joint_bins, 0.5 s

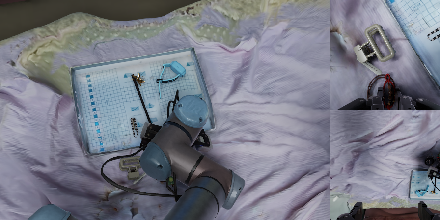R joints 45 -127 111 -94 -69 -40, 375 -333 456, 48 2 -88, 0 100 2, 88. L joints 46 -60 103 -118 -84 74, 491 21 38, -11 24 -97, 86 -46 -21, 22. Camera 126 94 1396, 36 -8 -93, -21 -98 0

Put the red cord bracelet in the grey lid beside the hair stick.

128 128 128 128 128 128 255 136 132 93 140 132 150 1
